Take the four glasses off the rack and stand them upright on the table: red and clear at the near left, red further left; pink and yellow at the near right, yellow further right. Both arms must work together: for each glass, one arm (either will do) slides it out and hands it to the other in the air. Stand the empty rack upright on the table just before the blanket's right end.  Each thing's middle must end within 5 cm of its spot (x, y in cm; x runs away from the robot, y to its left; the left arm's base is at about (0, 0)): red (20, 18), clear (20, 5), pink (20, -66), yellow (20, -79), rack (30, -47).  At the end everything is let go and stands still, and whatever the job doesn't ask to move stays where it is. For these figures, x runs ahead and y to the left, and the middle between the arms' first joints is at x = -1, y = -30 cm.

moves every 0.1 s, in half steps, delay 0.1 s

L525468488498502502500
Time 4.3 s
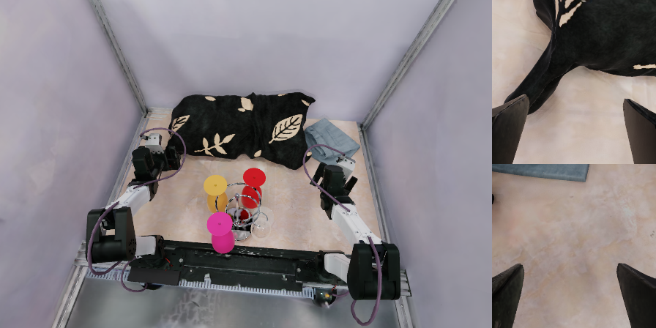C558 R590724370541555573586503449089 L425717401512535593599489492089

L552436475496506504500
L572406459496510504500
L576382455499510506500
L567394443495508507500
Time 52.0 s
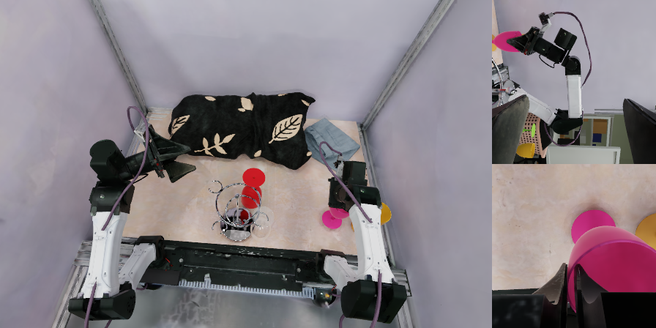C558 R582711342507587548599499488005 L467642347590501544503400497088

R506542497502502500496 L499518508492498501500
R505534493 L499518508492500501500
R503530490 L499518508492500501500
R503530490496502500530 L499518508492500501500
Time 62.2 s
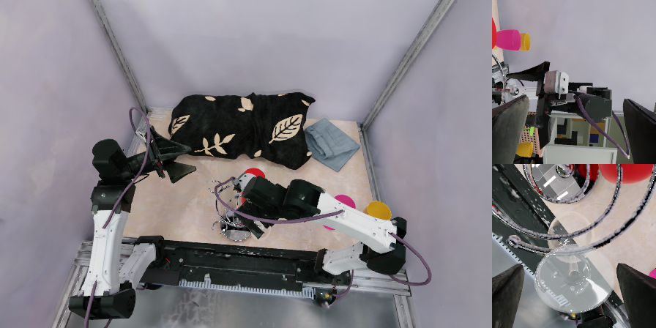C558 R514689320466588533566497575084 L467644348590503544503400500088

R504502500500500498473
R504502500498500498488
R504502500498500500487
R504502498498498500487
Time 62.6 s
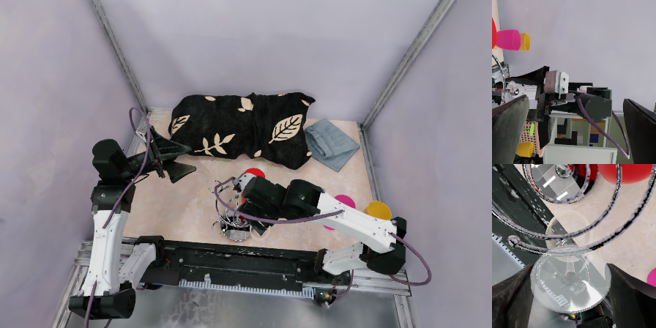C558 R514689320466588533566497575066 L467644348590503544503400500088

R502490496500502498490
R501478492500504498490
R501472486
R502476482
R519484472
R533488467
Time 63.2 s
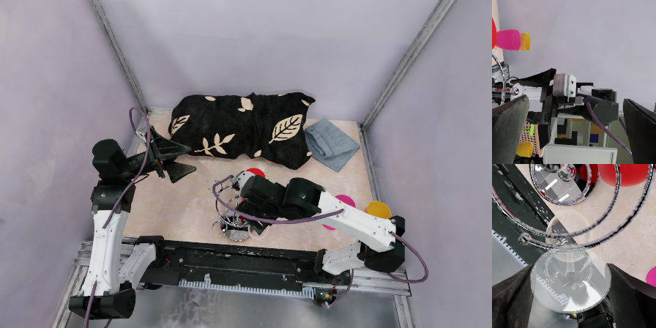C558 R513685318466588534566497575066 L467644348590503544503400500088

R543490462498504496490
R550488457
R554476455
R554472455500506502490
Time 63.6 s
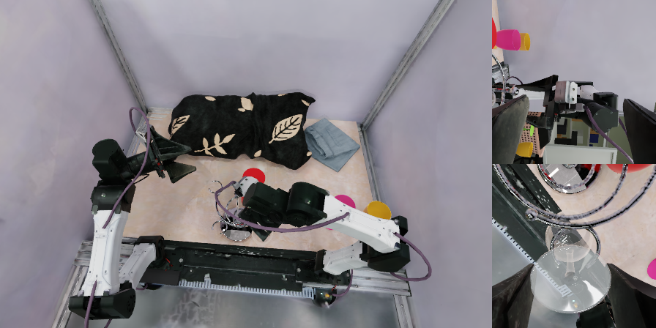C558 R516684314466588533565496576066 L467644348590503544503400500088

R551470445491508513490
R544464438482512524490
R531460447476518538490
R518462456472520545490
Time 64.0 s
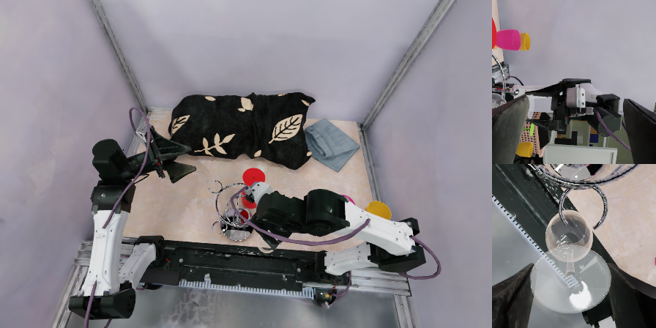C558 R522679306461586532567503575066 L467644348590503544503400500088

R503466470470520547490
R490470475470520547490
R478472484468520547490
R470470485470518549490
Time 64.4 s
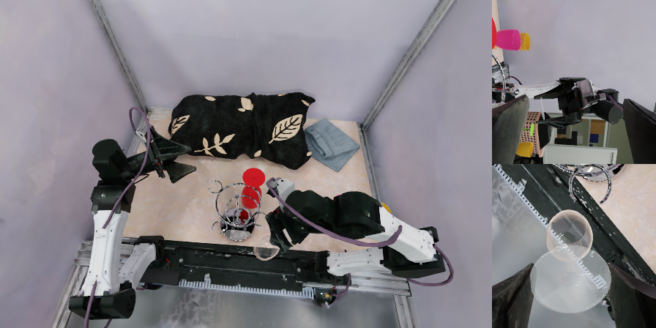C558 R525673303446579528571525566066 L467644348590503544503400500088

R469466491471516553490
R467462495473516555490
R466456501473516557490
R464452505475514559490
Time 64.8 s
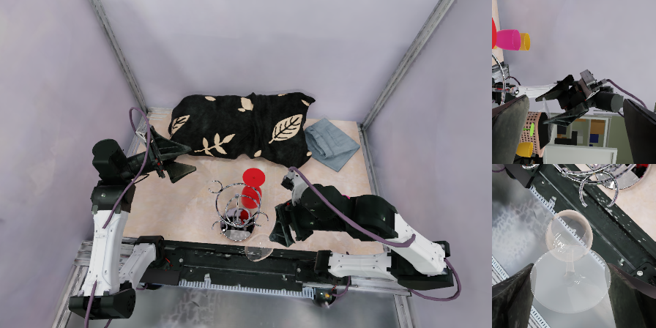C558 R524669303433569528570546554066 L467644348590503544503400500088

R465452509477514558490
R465452513479514558490
R467448517482512560490
R470446521484512560490
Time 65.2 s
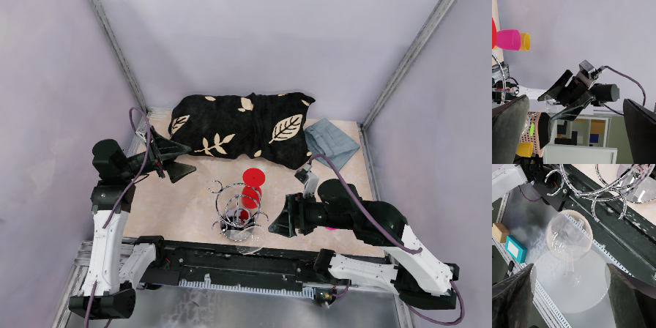C558 R523665307422553533563568538066 L467644348590503544503400500088

R474444527484512562490
R475446529486510560490
R479446532486508560490
R483444532490508561490
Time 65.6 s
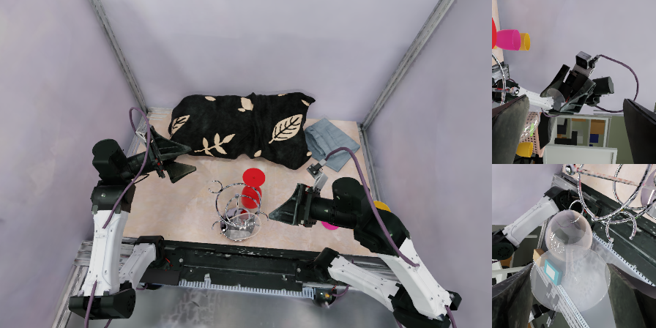C558 R523661313417539540551582525066 L467644348590503544503400500088

R489444535490508561490 L503490492502500500500
R493444537492506561490 L506482481506500499500
R496446543490506561490 L519460468508498495460
R501448548492504559490 L530440457509496489460
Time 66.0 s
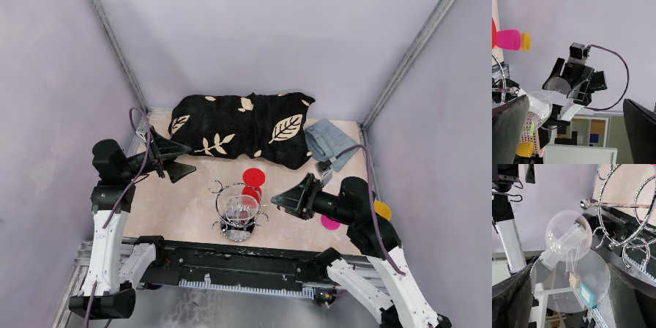C558 R524658322416523550533594513066 L468644348590503544503400500083

R499454550489502557490 L536432452508494483467
R497458551491500553490 L529434463506490481494
R493462537494496545490 L514444481504486484500
R487468533497494536490 L512462499501486488500
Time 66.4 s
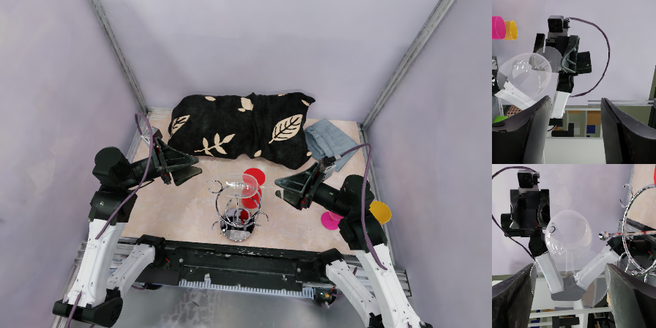C558 R525655333418507556509600501066 L474638339591497540498400498045

R487470527499494530490 L511472507499488490500
R486474523500496526490 L513476505501490492500
R488480519502496522490 L511480507501492492500
R492484517502498518490 L509484509501492494500
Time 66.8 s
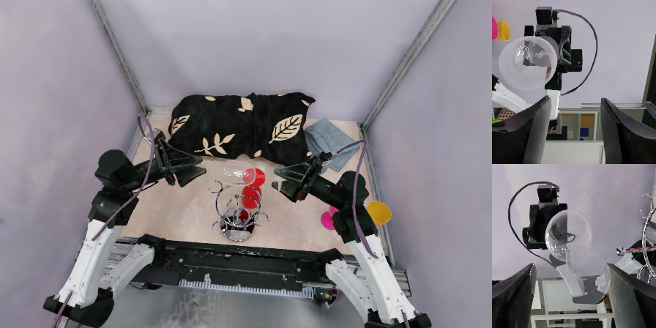C558 R524653338418500557499600498066 L476637339591496542496400500045

R491488515503498516490 L507486511499492494500
R491490511503498514490 L507490511500494496500
R492490503505496510490 L505496514500494498500
R491490495507494505490 L501500514498494498500
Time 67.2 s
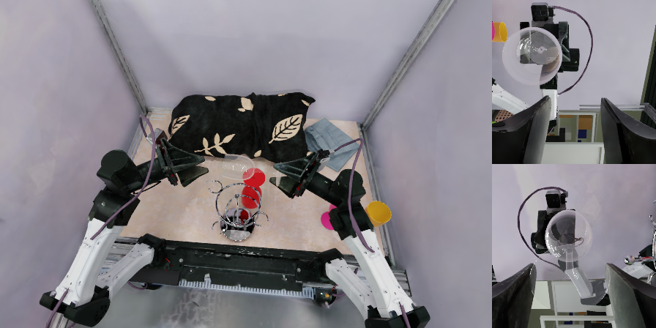C558 R523652341418496557493600497066 L478637340590496543495400501045

R493490491506494503490 L499500512500494498500
R493490491506494503490 L499498508
R495488488506494503490 L499498508
R497488488506496503490 L499496506
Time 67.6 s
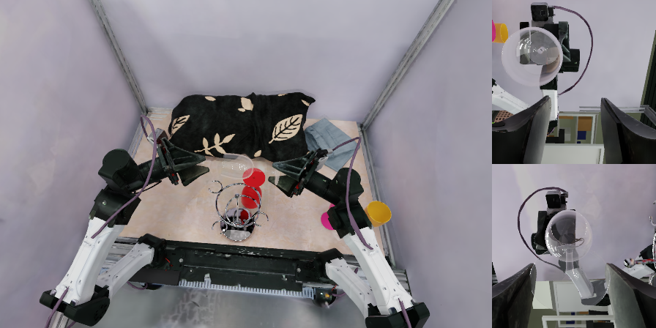C558 R522653342418497557493600496066 L478638340590496543495400502045

R497488490506496503490 L499496506
R497488490506496503490 L501496506
R497488490506496503490 L501496506
R497488490506496503490 L499496506
R497488490506496503490 L499496506
R497488490506496503490 L499496506
R497490490506496503490 L501496506
R499494494504498504490 L500496504
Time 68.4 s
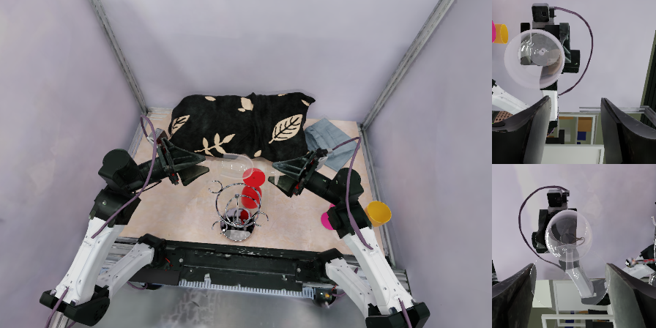C558 R522652341417496556493600497066 L478638341590496544495400502045

R500498496 L500496504
R500502496 L499496506
R500506498 L499496506
R500508498 L498496504
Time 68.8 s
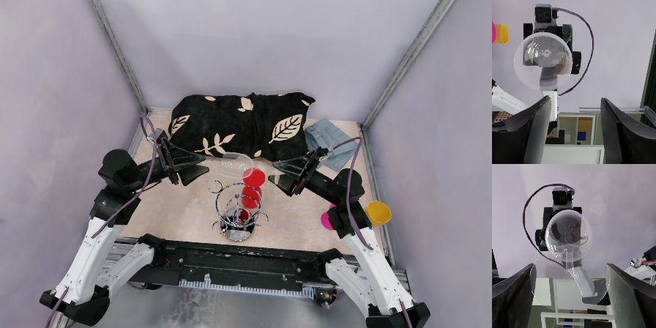C558 R522650341417493556492600500066 L478638341590496544495400502045

R500508498 L500496504
R500508498 L500496504
R500508498 L500496504
R500508498 L499496506
R500508498 L498496504
R500508498 L524488520504500498500
R500510498 L551482533508506495500
R498510500 L569476546512510495500
R498510502 L552472541514504495500
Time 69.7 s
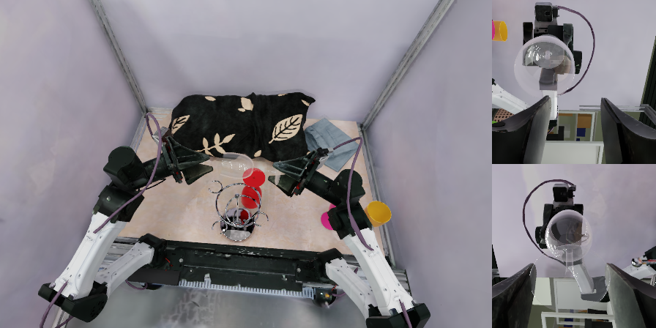C558 R522650341417493556491600500066 L482639343592497540496400504045

R498506502 L542462522517496492500
R498506502 L534448495521494488500
R498506502 L526440481523494488500
R498506502 L523446490519492488500
